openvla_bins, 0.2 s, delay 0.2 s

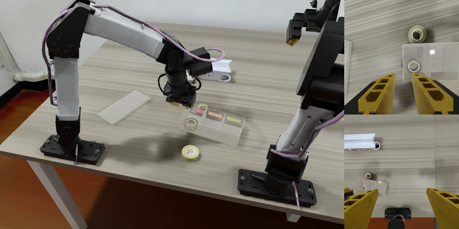R 383 -194 648, 11 36 93, 97 14 -17, 94. L 36 -34 812, 15 50 85, 91 27 -32, 31. Camera 608, -1 -75 -66

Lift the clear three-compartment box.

128 128 128 128 128 128 255 131 133 137 128 128 128 85
